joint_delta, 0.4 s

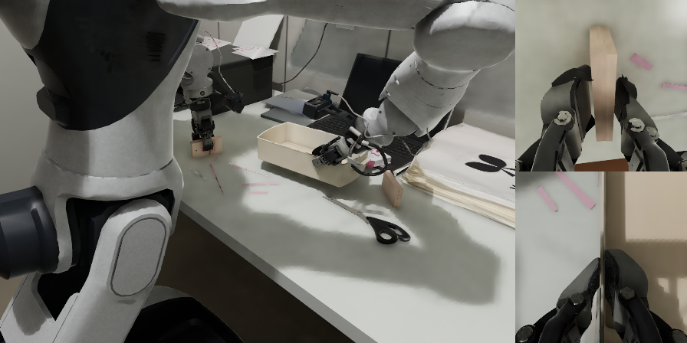R joints 1 -35 -34 -89 -55 -43 -15, 343 -155 79, -13 73 -67, 99 17 0, 3. L joints 49 -41 -18 -116 33 47 -69, 273 178 32, 9 -2 -100, -27 -96 -1, 16. Camera -298 -645 492, 60 64 -48, 73 -68 0

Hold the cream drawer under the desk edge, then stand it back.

R508600478416452523498497 L501499502502500498499493
